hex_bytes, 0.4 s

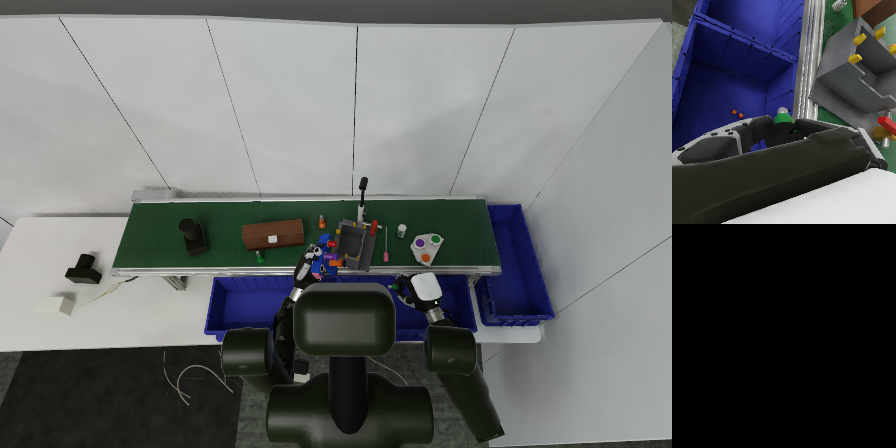R 175 1162 438, -62 71 33, -12 -50 86, 17, tips -5 127 169, -7 164 174, -15 118 112, -34 121 109, -54 124 107. L -99 1023 490, 25 -97 -4, 23 1 97, 22, tips 5 130 167, 8 173 170, 20 125 109, 38 127 108, 58 129 106. Camera 1270, -2 86 51, 100 2 0

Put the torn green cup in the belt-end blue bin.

7CD7DB7FF8087F380B96F7F37B18227FA874826800800800800800800800800800800800800800800800FFF800800800800800800800800800800800800800800800
